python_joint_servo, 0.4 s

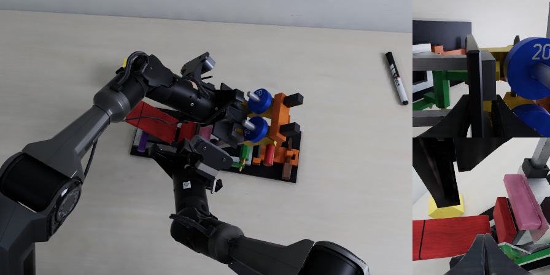R joints 64 118 -67 84 -43 -7, 347 65 113, 86 21 -47, -16 -76 -63, 0. L joints -23 121 -95 -57 59 7, 394 -32 162, 3 -77 -64, -4 -64 77, 20. Camera -1 -14 951, 40 4 -91, 10 -99 0
right.servo_j([1.124, 2.061, -1.162, 1.466, -0.744, -0.115])
right.gripper.move(0.000)
left.servo_j([-0.396, 2.117, -1.651, -0.996, 1.023, 0.115])
left.gripper.move(0.020)

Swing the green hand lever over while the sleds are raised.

right.servo_j([1.132, 2.094, -1.201, 1.473, -0.740, -0.125])
left.servo_j([-0.385, 2.114, -1.646, -0.993, 1.025, 0.122])
left.gripper.move(0.019)
